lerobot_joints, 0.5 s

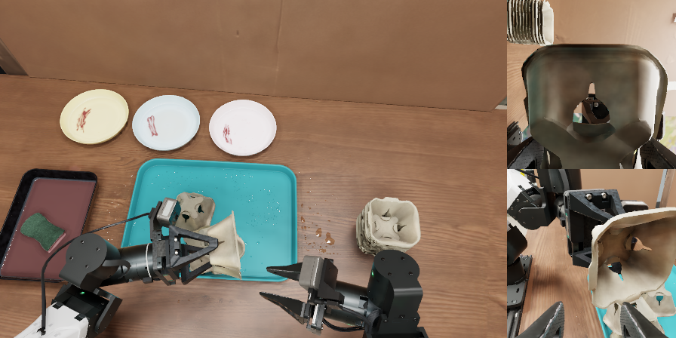R joints 7 39 28 -18 -69 -27, 166 -72 262, 21 96 -18, 98 -21 -1, 37. L joints -19 64 16 50 57 -95, 213 25 249, 23 -97 3, 4 4 100, 61. Camera 51 -42 847, 47 2 -88, 7 -100 2
{"right_j1.pos": 7.1, "right_j2.pos": 39.3, "right_j3.pos": 28.5, "right_j4.pos": -18.2, "right_j5.pos": -68.8, "right_j6.pos": -26.5, "right_grip.pos": 39, "left_j1.pos": -19.5, "left_j2.pos": 63.5, "left_j3.pos": 15.9, "left_j4.pos": 50.3, "left_j5.pos": 57.1, "left_j6.pos": -94.6, "left_grip.pos": 64}

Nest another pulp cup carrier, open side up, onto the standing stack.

{"right_j1.pos": 22.6, "right_j2.pos": 45.2, "right_j3.pos": 25.9, "right_j4.pos": 0.3, "right_j5.pos": -54.5, "right_j6.pos": -13.5, "right_grip.pos": 40, "left_j1.pos": -19.5, "left_j2.pos": 63.5, "left_j3.pos": 15.9, "left_j4.pos": 50.3, "left_j5.pos": 57.1, "left_j6.pos": -94.6, "left_grip.pos": 21}
